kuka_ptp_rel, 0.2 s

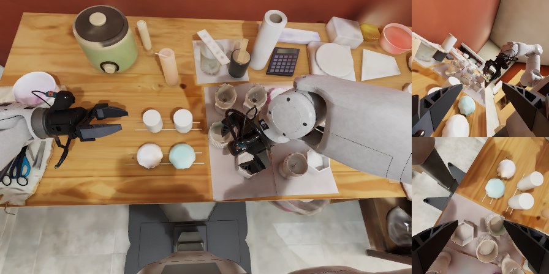R joints -109 62 106 -124 63 -5 44, 313 -122 169, -1 30 -95, 86 49 15, 89. L joints 14 -14 10 -87 -97 15 -75, 380 180 202, 6 -100 -1, -76 -5 64, 90. Camera 146 1 721, 34 -7 -94, -3 -100 7

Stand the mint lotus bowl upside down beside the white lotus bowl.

R: PTP_REL {A1 2.79, A2 -2.87, A3 -2.94, A4 -0.01, A5 -1.26, A6 -2.07, A7 1.87}
R: GRIP(89.8)
L: GRIP(89.8)
